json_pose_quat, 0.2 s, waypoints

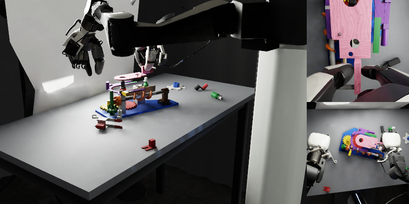R 502 -45 160, 4 15 -99, 98 -22 0, 10, tips -14 -89 77, -13 -53 82, -23 -74 14, -41 -74 7, -58 -73 -5. L 441 279 206, -28 -25 -92, 95 1 -30, 28, tips 13 -99 78, 13 -45 78, 18 -72 14, 35 -73 4, 53 -71 -3. Camera -527 1046 492, 64 -71 -31, -74 -67 0
{"right": {"position": [0.502, -0.045, 0.160], "rotation": [0.049, -0.778, -0.623, -0.063], "gripper": 0.010, "thumb": [-0.014, -0.089, 0.077], "index": [-0.013, -0.053, 0.082], "middle": [-0.023, -0.074, 0.014], "ring": [-0.041, -0.074, 0.007], "little": [-0.058, -0.073, -0.005]}, "left": {"position": [0.441, 0.279, 0.206], "rotation": [0.016, -0.675, -0.711, 0.194], "gripper": 0.028, "thumb": [0.013, -0.099, 0.078], "index": [0.013, -0.045, 0.078], "middle": [0.018, -0.072, 0.014], "ring": [0.035, -0.073, 0.004], "little": [0.053, -0.071, -0.003]}}

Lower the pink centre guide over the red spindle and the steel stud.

{"right": {"position": [0.504, -0.047, 0.161], "rotation": [0.050, -0.779, -0.622, -0.066], "gripper": 0.000, "thumb": [-0.014, -0.089, 0.078]}, "left": {"position": [0.441, 0.280, 0.208], "rotation": [0.013, -0.669, -0.715, 0.204], "gripper": 0.035}}
